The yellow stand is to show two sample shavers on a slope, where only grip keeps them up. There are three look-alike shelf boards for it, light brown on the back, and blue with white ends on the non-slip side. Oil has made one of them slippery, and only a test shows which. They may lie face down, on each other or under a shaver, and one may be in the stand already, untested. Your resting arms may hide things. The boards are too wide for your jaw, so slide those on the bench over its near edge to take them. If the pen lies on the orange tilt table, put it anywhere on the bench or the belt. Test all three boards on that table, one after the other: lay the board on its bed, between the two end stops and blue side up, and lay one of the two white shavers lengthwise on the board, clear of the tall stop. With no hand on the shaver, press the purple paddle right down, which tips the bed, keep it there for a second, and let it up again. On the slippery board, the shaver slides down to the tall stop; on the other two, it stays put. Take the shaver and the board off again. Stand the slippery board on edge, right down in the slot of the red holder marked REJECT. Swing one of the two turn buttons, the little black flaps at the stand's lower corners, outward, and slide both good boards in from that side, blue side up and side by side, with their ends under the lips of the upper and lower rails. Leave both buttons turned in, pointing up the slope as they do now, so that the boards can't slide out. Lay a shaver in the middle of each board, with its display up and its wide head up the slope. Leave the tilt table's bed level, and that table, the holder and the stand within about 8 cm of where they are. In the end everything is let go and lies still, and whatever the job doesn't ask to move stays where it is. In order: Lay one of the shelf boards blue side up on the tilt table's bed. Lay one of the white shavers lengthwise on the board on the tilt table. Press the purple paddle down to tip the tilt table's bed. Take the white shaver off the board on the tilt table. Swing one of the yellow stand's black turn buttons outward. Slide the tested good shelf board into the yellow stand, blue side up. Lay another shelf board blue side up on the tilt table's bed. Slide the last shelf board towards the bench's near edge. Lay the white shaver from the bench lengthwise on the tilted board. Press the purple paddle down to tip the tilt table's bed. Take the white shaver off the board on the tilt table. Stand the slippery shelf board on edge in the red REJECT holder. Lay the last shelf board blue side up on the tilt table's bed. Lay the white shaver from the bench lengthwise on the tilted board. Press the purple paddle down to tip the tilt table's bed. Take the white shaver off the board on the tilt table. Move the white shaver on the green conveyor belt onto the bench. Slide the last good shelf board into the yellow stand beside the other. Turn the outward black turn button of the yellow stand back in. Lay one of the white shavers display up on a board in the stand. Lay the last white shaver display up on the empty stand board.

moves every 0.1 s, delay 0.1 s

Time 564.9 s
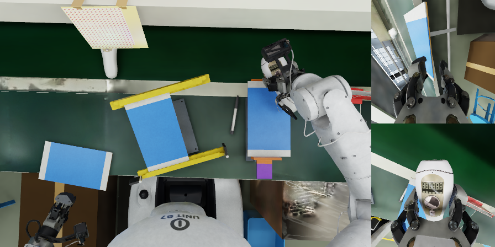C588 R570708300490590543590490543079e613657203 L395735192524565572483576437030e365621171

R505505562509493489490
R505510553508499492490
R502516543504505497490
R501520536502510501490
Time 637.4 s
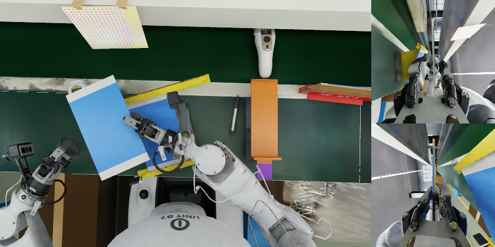C588 R454678259410501543500600499007e571691179 L423677243557500582502400499029e425664125

hold
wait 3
L506500510499500499500
L512500520
L517498526
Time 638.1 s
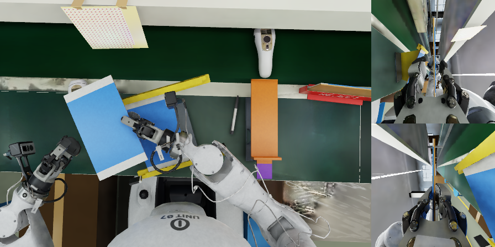C588 R454678259410501543500600499007e570691179 L424678245557501582501400501029e424665126

L518497527
L516497524500501499500
L514497520
L507498511501501500470
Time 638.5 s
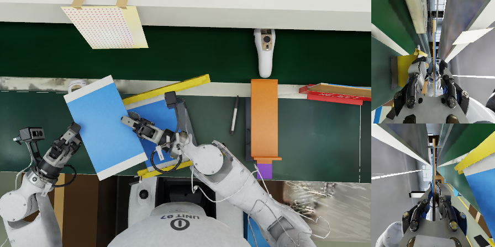C588 R454678259410501543500600499007e570691179 L430678255557501582500400501029e423670132

L503498504501501500470
L500500501500501500483
L500500500500500500494
L500500500500500500494
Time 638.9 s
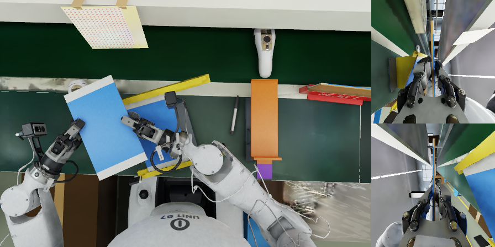C588 R454678259410501543500600499007e570691180 L431677257558500582500400501006e422671133

L500499500500500500494
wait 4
R501500500500500500521
R501500500500500500521
R500500500500500500517
hold
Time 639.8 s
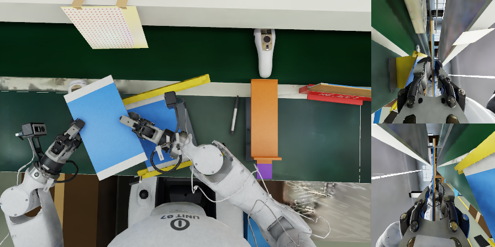C588 R454678259410501543500600499025e570691179 L431677257558501582500400501006e422671133

hold
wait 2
R510500495
R520500490
R527501488
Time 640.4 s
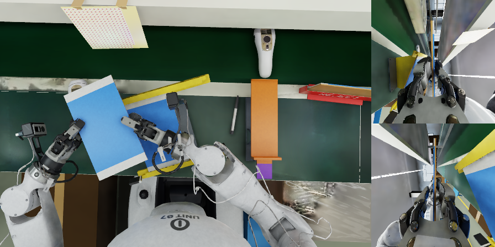C588 R456678258410500543500600499026e572690178 L431677257558501582500400501006e422671133

R528501487
R523502489
R518502491
R510501495
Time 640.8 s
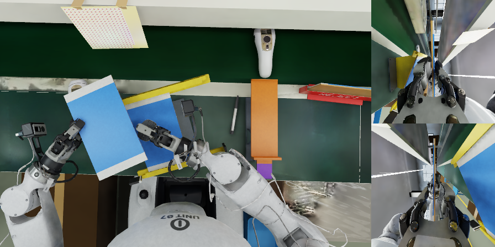C588 R466678253410500543500600499026e581688172 L431677257558501582500400501006e422671133

R504501499
hold
hold
L496511493506503499494
L491522485511507498494
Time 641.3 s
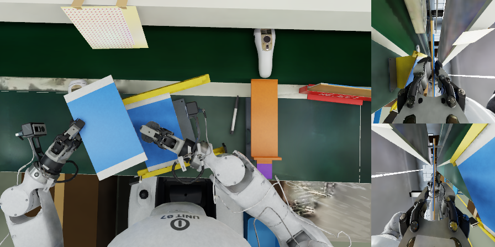C588 R467678253410500543500600499026e583687171 L431677256559498581500400498006e422671134

L482540478515507501494
L477547474519506504494
L478546477515503506494
L481540481512501508494e474499512
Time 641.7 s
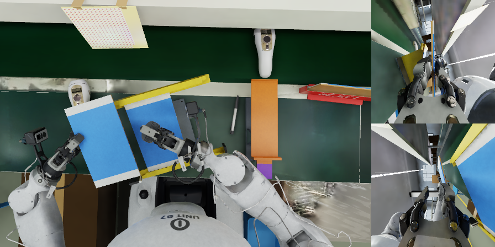C588 R467678253410500543500600499026e583687171 L425691246567482572502404474006e420674140

L485528486509500508494e472493505
L491524488504500508494
L496513493501500504494
L498504498e494497500
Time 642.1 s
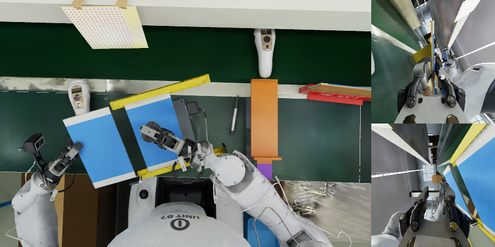C588 R467678253410501543500600499026e583687171 L420702240569480569511408462006e413674143

hold
hold
hold
hold
